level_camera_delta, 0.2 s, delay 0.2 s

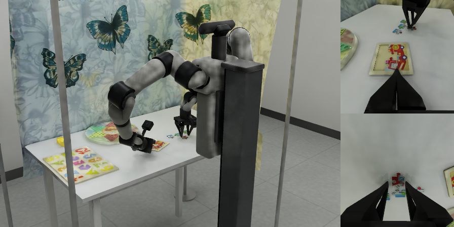R 74 800 1889, -1 100 0, -88 -1 -47, 40. L -91 802 1736, 41 53 74, 87 3 -50, 0. Camera 818, 0 34 94, 100 0 0

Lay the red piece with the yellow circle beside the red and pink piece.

R484494488500489499497 L501516488494500501500
